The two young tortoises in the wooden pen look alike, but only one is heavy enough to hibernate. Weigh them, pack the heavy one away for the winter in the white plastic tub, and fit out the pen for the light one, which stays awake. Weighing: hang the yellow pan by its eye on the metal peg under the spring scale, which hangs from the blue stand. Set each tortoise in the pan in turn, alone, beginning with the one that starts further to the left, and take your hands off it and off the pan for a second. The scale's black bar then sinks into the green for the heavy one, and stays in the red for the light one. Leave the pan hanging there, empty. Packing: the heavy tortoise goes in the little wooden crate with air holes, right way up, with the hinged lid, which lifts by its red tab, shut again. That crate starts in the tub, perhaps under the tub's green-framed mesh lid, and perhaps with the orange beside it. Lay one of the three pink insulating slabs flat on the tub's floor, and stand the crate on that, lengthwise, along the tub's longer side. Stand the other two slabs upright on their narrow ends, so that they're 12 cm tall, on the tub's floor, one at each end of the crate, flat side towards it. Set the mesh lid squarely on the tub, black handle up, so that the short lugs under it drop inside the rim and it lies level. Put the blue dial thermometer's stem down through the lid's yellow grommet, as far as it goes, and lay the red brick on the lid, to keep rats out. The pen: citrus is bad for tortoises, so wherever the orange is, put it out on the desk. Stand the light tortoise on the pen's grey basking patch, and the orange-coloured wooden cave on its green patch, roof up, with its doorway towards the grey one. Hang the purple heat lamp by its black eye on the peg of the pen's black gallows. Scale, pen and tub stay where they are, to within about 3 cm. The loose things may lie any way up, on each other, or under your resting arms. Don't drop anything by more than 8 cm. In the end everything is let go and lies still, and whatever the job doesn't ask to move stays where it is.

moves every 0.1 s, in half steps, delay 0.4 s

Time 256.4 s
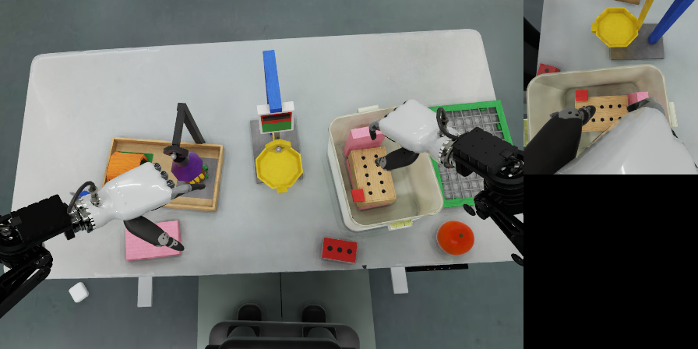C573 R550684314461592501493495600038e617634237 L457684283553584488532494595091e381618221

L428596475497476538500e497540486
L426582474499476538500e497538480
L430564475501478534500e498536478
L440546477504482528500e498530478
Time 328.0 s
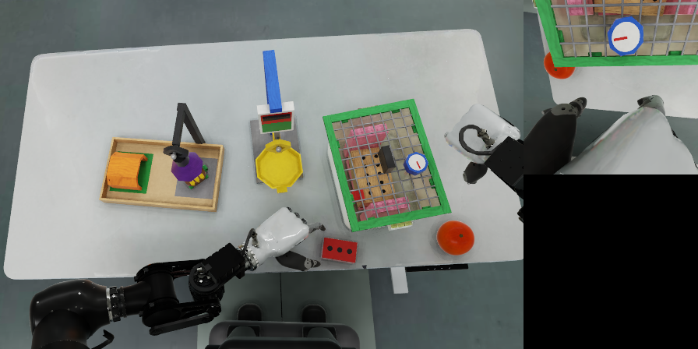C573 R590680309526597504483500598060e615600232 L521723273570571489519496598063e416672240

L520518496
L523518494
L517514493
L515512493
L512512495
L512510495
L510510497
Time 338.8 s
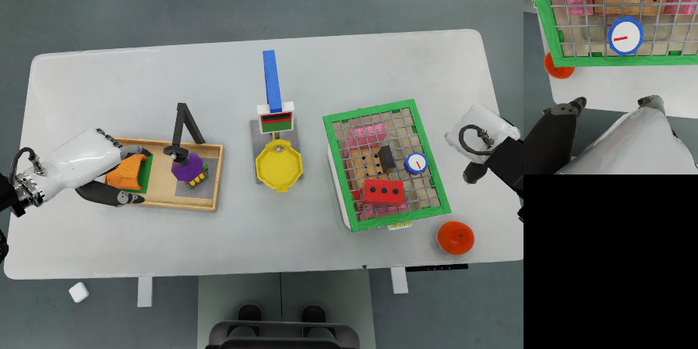C573 R590680309526597504483500598060e615600232 L441669297555584501511492599067e380614215

hold
hold
hold
hold
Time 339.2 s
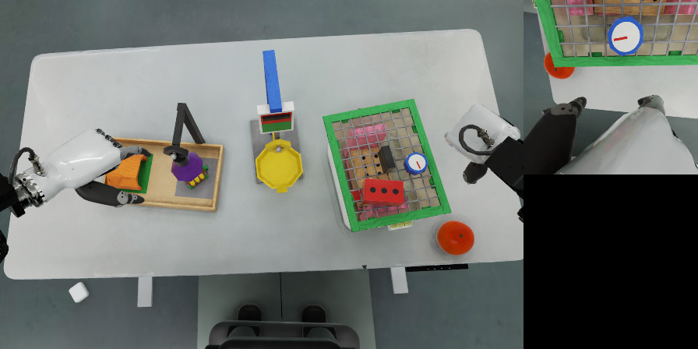C573 R590680309526597504483500598060e615600232 L441669297555584501511492599067e380614215

hold
hold
hold
hold
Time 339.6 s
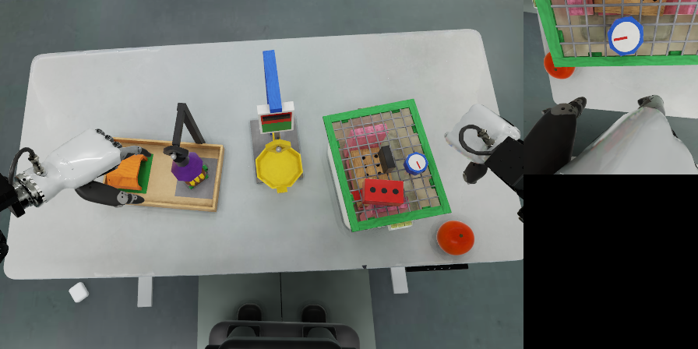C573 R590680309526597504483500598060e615600232 L441669297555584501511492599067e380614215

hold
hold
hold
hold
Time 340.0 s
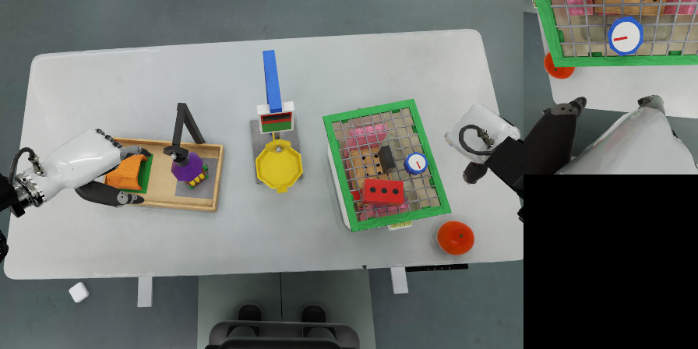C573 R590680309526597504483500598060e615600232 L441669297555584501511492599067e380614215

done
